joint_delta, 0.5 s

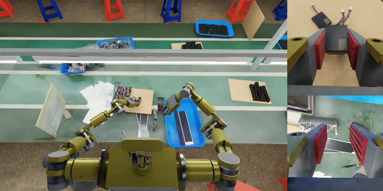R joints -41 79 -140 84 62 -92 -46, 495 -164 123, -7 41 -91, -99 -17 0, 30. L joints -123 -92 146 -77 -16 59 -14, 635 51 46, 47 -44 -77, -69 -73 -1, 23. Camera -151 -10 1369, 54 1 -84, 1 -100 0

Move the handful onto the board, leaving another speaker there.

R500500500500500500500499 L505350479646793580149495
